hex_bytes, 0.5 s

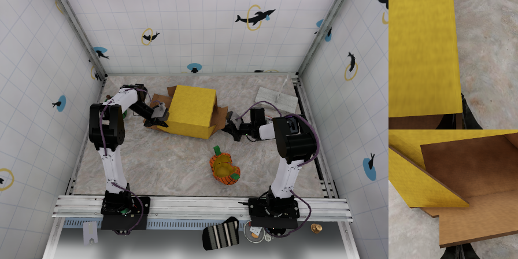R 114 905 525, -84 45 31, 37 5 93, 0. L -163 865 527, 68 71 -18, -26 0 -97, 3. Camera 946, -3 87 50, 100 3 0

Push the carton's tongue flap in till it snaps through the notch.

8057FF8018127FB7F4FFF7F680A80D7E37E7813FFF
